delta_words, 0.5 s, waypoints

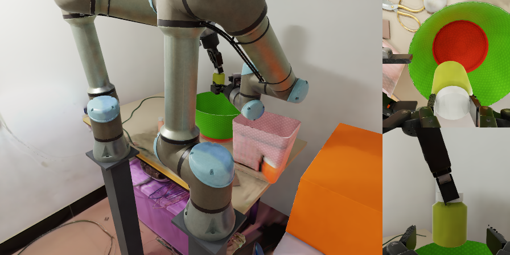R 147 336 1046, -23 0 97, 97 -1 23, 87. L 131 287 1104, 33 94 8, -23 0 97, 46. Camera 670, 0 48 88, 100 0 0

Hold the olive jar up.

R left 16 down 6 away 66 tipaway 0 L right 0 tipaway 0 close 40
